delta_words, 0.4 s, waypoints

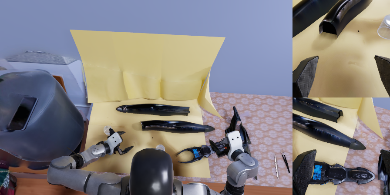R 313 871 234, -28 60 75, 94 2 33, 82. L -80 982 255, 75 48 45, 52 -1 -86, 74. Camera 1053, 1 90 44, 100 -1 0

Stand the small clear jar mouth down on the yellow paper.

R right 0 L left 104 down 2 away 25 ccw 23 open 1
